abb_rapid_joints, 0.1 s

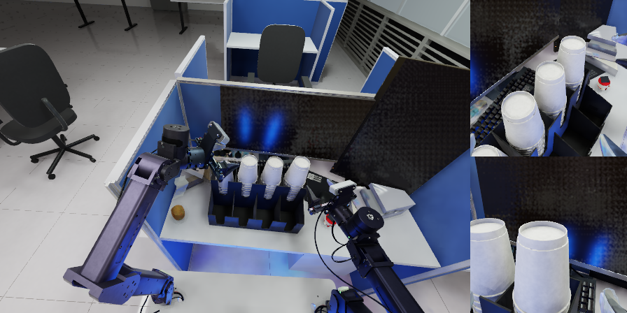R joints 8 47 34 12 -15 -2, 318 -215 313, 92 39 -3, 39 -92 1, 85. L joints -18 80 103 -50 36 18, 320 105 432, 50 -78 -36, -84 -54 1, 87. Camera -83 69 869, 68 3 -74, 7 -100 3
T_ROB_R: MoveAbsJ [8.3,47.3,33.7,11.9,-14.9,-1.8], vmax, fine, tool0;
T_ROB_R: g_MoveTo 85.5;
T_ROB_L: MoveAbsJ [-18.4,80.2,103.0,-49.9,35.8,17.6], vmax, fine, tool0;
T_ROB_L: g_MoveTo 86.8;

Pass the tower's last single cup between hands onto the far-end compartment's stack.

Stop;
